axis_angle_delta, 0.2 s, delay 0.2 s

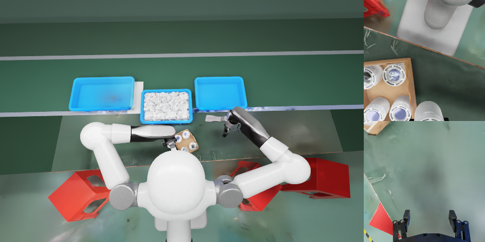R 358 -320 164, 0 0 -100, 96 -28 0, 68. L 288 42 127, 0 0 -100, -38 92 0, 52. Camera 56 -20 1273, 32 -2 -95, -3 -100 1

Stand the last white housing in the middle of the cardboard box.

right position: 0.0 0.0 0.0; rotation: -0.64 -0.46 0.62 0.1; gripper: 6.9
left position: 1.8 -9.6 -0.7; rotation: -0.02 -0.05 1.00 3.8; gripper: 1.1
